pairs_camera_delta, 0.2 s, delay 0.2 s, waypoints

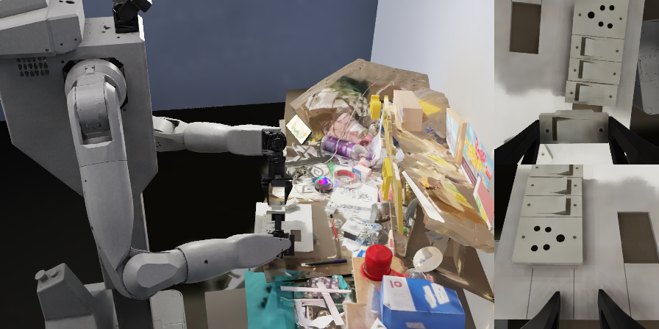R 99 263 1900, 4 16 99, 100 3 -5, 31. L 101 127 2003, 1 97 23, -100 1 -3, 55. Base. Camera 1307, 0 -83 -56

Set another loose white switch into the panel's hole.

R: position x=+0 y=+8 z=+1 rotation rx=-1.5 ry=+0.6 rz=+0.5 grip=-1 | L: position x=+0 y=-10 z=+16 rotation rx=+1.4 ry=+4.6 rz=+2.3 grip=-10 | base forward=+0 left=+0 turn_left=+0.0
